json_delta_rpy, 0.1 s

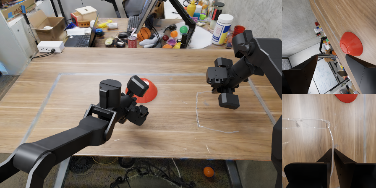R 484 -233 163, 29 21 -93, 96 -9 28, 2. L 460 55 174, 82 -46 -33, -10 45 -89, 61. Camera 21 38 641, 68 1 -73, 1 -100 0

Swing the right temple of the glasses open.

{"right": {"position": {"x": 2.6, "y": -10.9, "z": -5.5}, "rotation": {"roll": 1.1, "pitch": 1.2, "yaw": -6.6}, "grip": 0.00}, "left": {"position": {"x": -5.2, "y": 23.9, "z": 3.4}, "rotation": {"roll": 1.5, "pitch": 2.4, "yaw": 3.4}, "grip": 0.72}}
